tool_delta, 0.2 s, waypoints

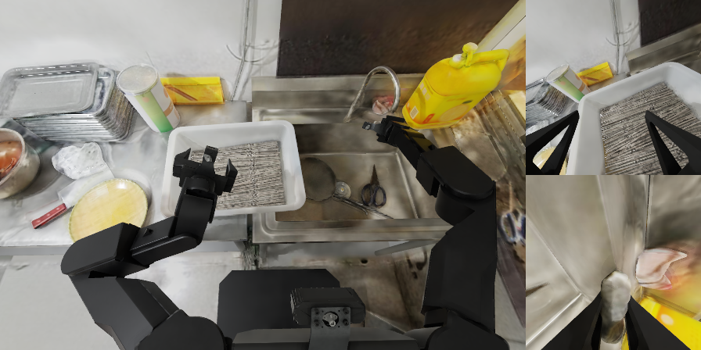R 502 754 589, 15 64 75, 16 -77 62, 24. L -137 513 293, -1 35 94, 94 32 -12, 99. Camera 750, 1 90 43, 100 -1 0

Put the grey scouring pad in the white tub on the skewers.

R507501498501501498476
